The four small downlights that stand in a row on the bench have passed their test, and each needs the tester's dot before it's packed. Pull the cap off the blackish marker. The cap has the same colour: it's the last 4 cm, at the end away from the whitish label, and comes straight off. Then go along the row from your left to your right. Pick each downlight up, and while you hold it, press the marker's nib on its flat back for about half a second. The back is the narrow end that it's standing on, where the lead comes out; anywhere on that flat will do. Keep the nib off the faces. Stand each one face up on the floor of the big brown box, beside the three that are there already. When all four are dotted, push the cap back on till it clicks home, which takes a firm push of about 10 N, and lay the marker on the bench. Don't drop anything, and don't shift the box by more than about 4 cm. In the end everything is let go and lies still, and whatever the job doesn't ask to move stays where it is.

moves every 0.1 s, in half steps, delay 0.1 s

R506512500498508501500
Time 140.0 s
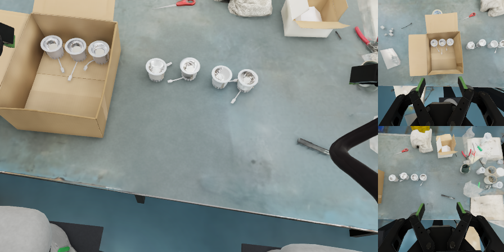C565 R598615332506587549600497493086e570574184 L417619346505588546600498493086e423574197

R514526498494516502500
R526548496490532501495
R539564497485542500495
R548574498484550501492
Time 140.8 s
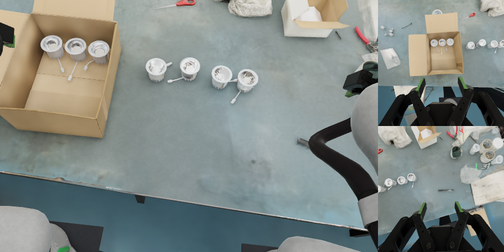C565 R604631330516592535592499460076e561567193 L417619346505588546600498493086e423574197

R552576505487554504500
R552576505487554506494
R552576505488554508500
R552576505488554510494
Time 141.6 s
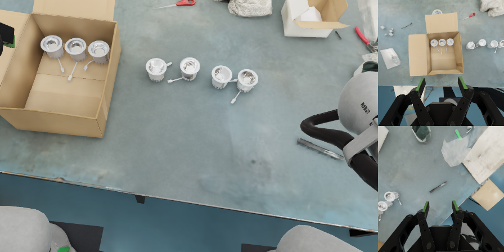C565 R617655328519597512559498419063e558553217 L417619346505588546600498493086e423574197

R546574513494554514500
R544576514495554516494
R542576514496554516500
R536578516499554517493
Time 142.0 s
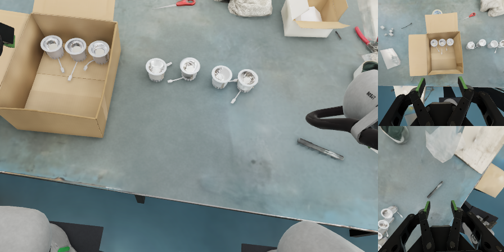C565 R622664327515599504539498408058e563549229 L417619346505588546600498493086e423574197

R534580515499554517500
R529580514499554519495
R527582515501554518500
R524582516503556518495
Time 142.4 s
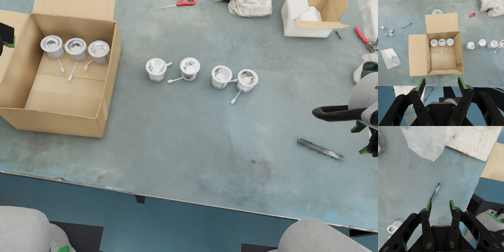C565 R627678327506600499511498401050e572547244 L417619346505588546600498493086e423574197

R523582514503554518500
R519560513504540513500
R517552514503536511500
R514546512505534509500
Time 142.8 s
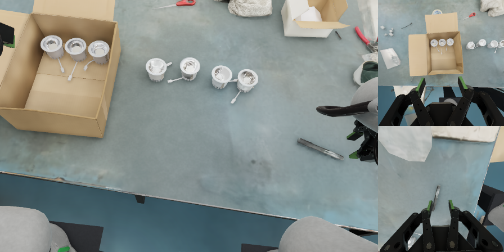C565 R629689327498600499488499401046e581547254 L417619346505588546600498493086e423574197

R514542512505532509500
R513536509504526507500
R513530509504524505494
R511524509506520505494
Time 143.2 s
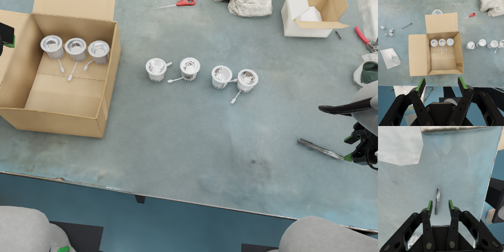C565 R629695327494600500474499403045e586548259 L417619346505588546600498493086e423574197

R511522509506520505495
R511520507505518503500
R511518507503516503500
R511518507503516503500
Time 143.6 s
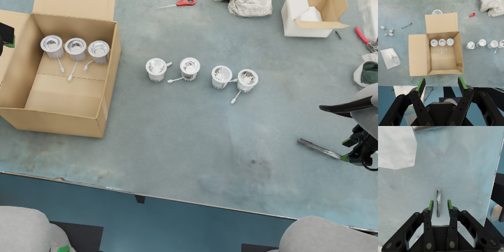C565 R630699328492600502467499406040e588549262 L417619346505588546600498493086e423574197

R511514507503514503500
R511510507502510501500
R511504507502508501500
R511500507504506499500
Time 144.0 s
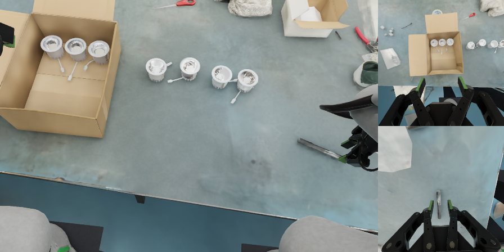C565 R630701328490599502463499407040e590550264 L417619346505588546600498493086e423574197

R509498508504506499500
R508498506504506499500
R507498504
R504500501
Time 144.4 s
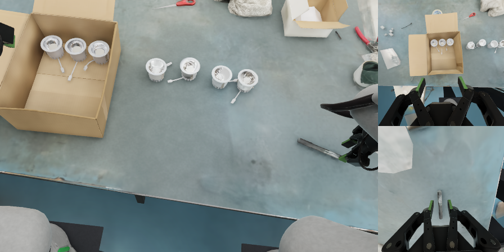C565 R630701328490599504461500408040e590550264 L417619346505588546600498493086e423574197

hold
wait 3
R498510501
R497518503
R495530504500498500500
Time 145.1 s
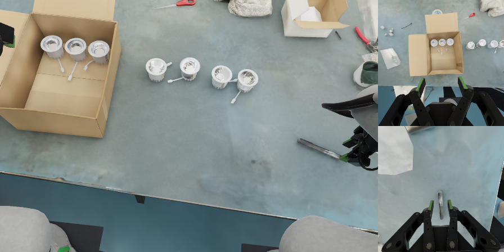C565 R631701328491599505460500408040e591550264 L417619346505588546600498493086e423574197

R493536504
R491532505
R490530507
R490524509501494502500
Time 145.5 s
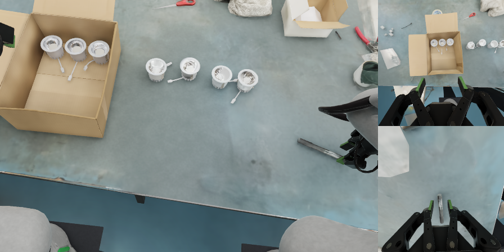C565 R631706328491599504459500409040e593552267 L417619346505588546600498493086e423574197

R491518511501494502500
R491516511500494500495
R493516511500494500495
R491516511500494500500
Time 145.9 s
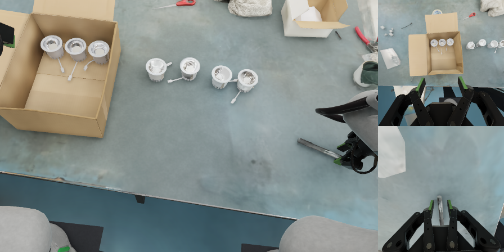C565 R631709328490599504460500409036e595553270 L417619346505588546600498493086e423574197

R490516509500494500500
R490514509500494500500
R492512509500494500500
R492508509502494499500
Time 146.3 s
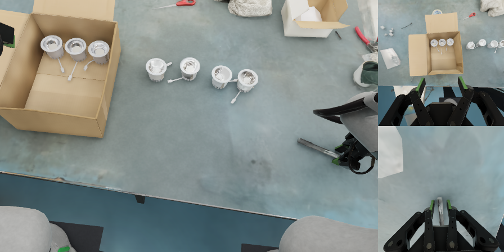C565 R630711329490599504460500408035e597554272 L417619346505588546600498493086e423574197

R492504509502494499500
R492500509
R492500507
R492500507
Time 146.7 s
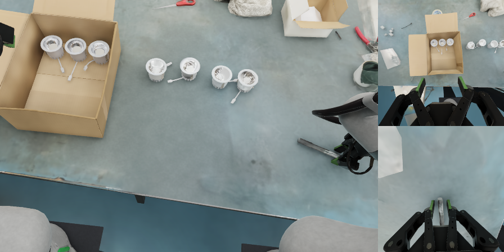C565 R630712329491599504460500408035e597554272 L417619346505588546600498493086e423574197

R494500506
R495500504
hold
hold
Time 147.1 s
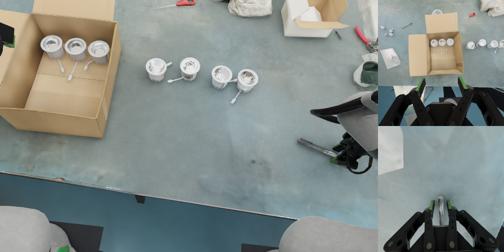C565 R630712330490599504462500408035e597554272 L417619346505588546600498493086e423574197

hold
hold
R502500499500500500465
R502500499500500500465
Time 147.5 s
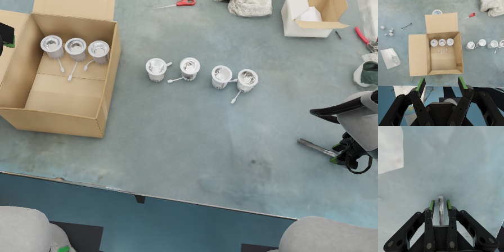C565 R629712330490599504462500407033e597554273 L417619346505588546600498493086e423574197

R502500499500500500468
R499498496498500501478
R498496494498500501485
R498496494498500501485
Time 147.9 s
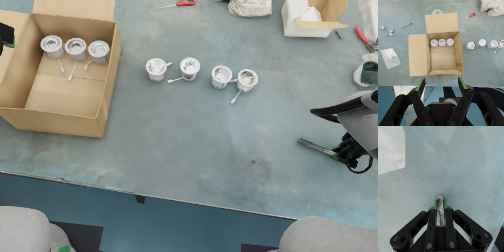C565 R630711330491599505462501407015e597554272 L417619346505588546600498493086e423574197

R498496494498500501485
R498496494
R498496494
R498496494
R498496494
R498496494
R498496494
R498496494
R499496496
R499496496
R499496498
R500496500
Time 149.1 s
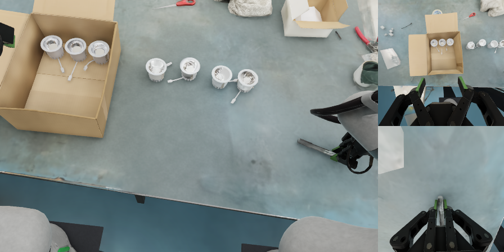C565 R629711329490599504463500407015e597554272 L417619346505588546600498493086e423574197

hold
hold
hold
hold
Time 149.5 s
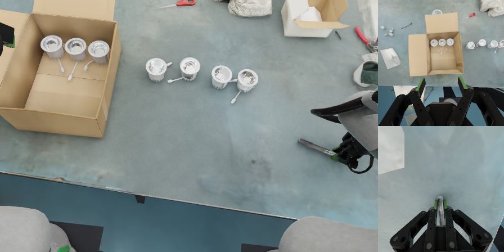C565 R630711330490599504463500407015e596554272 L417619346505588546600498493086e423574197

hold
R498476499 L521512502496494501500
R498450499 L545522503492486500500
R476436505500498500490 L569536506487480500495
R457430511502496499490 L586544507487474498495
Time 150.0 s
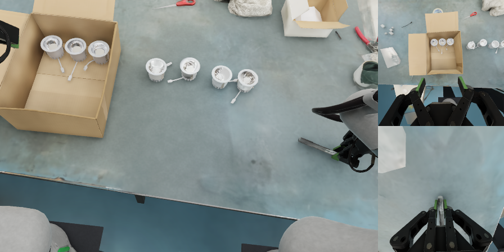C565 R629708330490599503463499407015e595553270 L419620346503589545600499495085e424573198

R438432515 L594550507484472496500
R449452509 L571538506489480497500
R437472513502496499490 L571536508490480495500
R429488515502494499490 L576534508490476495500
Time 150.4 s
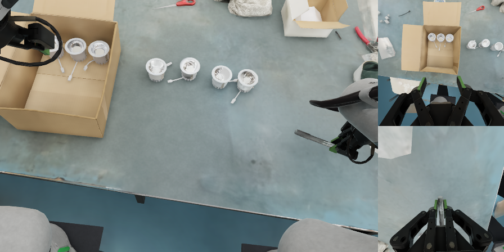C565 R622699332490599503464500407015e587550263 L430627346497592538600501507080e428569202

R414500520500494500490 L589536511489474493500
R431502519 L574526511492480494500
R429502522502496499490 L577526512490480495493
R428500524504496501490 L581528513489476493493
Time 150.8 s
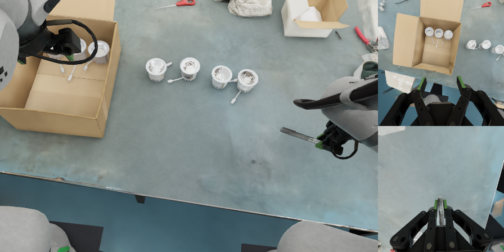C565 R611698334490599502468499405015e583549262 L440632347494594533599501517080e430565206

R416500528504496501490 L592534514487474491495
R434500524 L574526511489480493500
R431500527504498501490 L577528512489478493500
R428500530506498500490 L581530513487476491500
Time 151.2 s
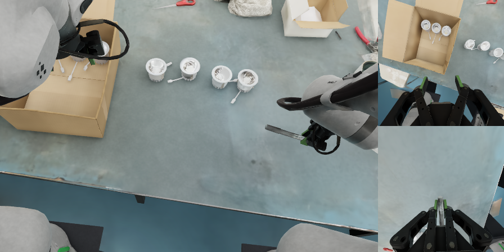C565 R600698336490599501471498404015e581549262 L450637348492596528596500527073e432561213

R414500534506496500490 L591536512487472491500
R432500531506498500490 L572526511489478493500
R430500532506498500490 L571528514488478493494
R429500534506498500490 L576530515487476491494
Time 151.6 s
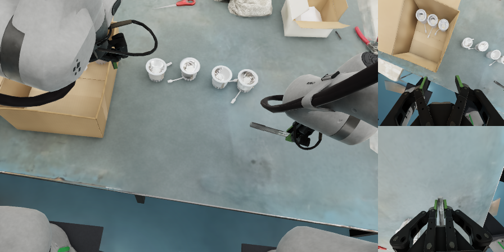C565 R590698339490600500474497404015e578549262 L460642348492597522593500536073e434557219

R418502540509498501490 L586534514486472490495
R436502538509498501490 L569526513489478493500
R440508537507498502490 L572528511489478491500
R445512538507498502490 L577530514489474491500
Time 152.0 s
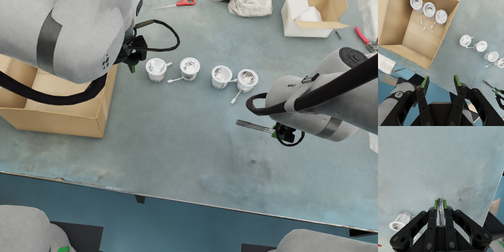C565 R579698341491600500476498403015e576549262 L471648349492598516589500546067e437553229

R441518539505498503490 L588534515486472490500
R453520537505498503490 L571526514489478491500
R462530534 L576528515489478491493
R474540533 L580532515490474488493
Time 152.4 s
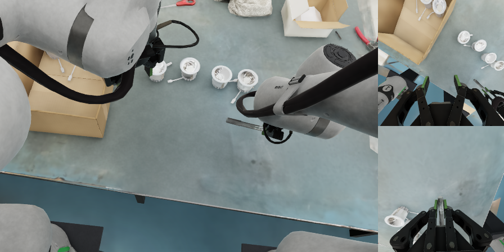C565 R573698342491600500477498403015e575549263 L480652349493599510584500554067e439550238

R476548530 L591536516490472488500
R480542529 L573528513491478490500
R482540529505500503490 L576528515490478488500
R485538527505500503490 L579530518490474488500
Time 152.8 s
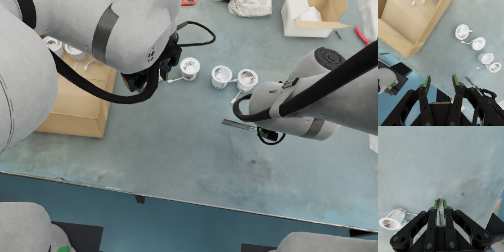C565 R570702343491600500478498403015e577550268 L491658350497600504577500563060e440549249

R489538526505500503490 L589534519490472488500
R491532526506502505490 L570526516493478492500
R491532526506502505490 L572530518493480492494
R493530525505502503490 L575532521493478492494
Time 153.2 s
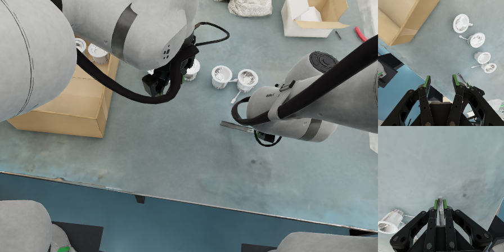C565 R569705343491600500478498403015e578551271 L502663350502600499570500572059e440548261

R493532525 L586536522493474490495
R493528525 L568528519493480492500
R493526525 L570532518493478490500
R493526525505500503490 L572538518493476490500
